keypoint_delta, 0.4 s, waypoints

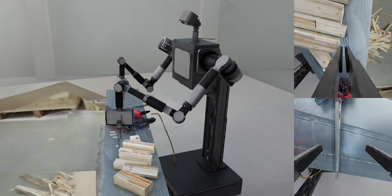R -201 779 2154, -2 100 -2, -35 1 94, 82. L -150 760 1443, 1 100 0, -100 1 4, 4. Camera 872, 0 34 94, 100 0 0

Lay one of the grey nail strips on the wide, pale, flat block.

R499498498498500505501500496 L469534570469499488528500512
